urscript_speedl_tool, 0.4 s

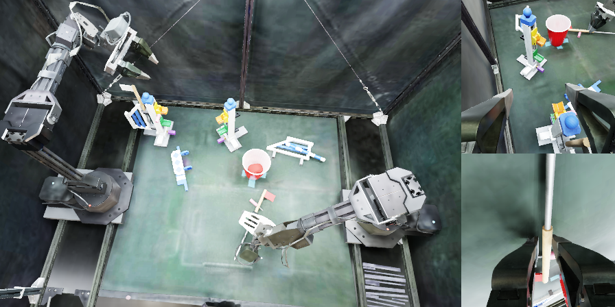R 98 970 189, -14 90 41, -86 -31 40, 14. L -232 644 576, 82 53 -23, -28 0 -96, 60. Camera 984, 1 91 42, 100 -1 0

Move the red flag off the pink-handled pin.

speedl(in_tool([0.001, 0.004, -0.004, -0.01, 0.00, 0.00]), a=5) # right
rq_move(210) # right
speedl(in_tool([0.000, 0.000, 0.000, 0.00, 0.00, 0.00]), a=5) # left
rq_move(0) # left
